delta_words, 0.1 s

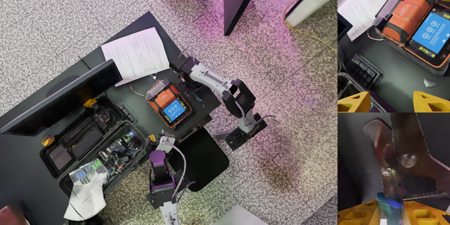R 114 1373 255, 11 97 -24, 82 5 58, 17. L -44 1207 27, -11 64 76, 92 35 -16, 38. Camera 1429, 0 99 11, 100 0 0

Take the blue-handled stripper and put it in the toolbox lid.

R left 7 up 66 away 6 tipaway 3 cw 6 tipleft 9 close 17 L right 10 down 6 near 7 tipaway 3 ccw 14 close 1
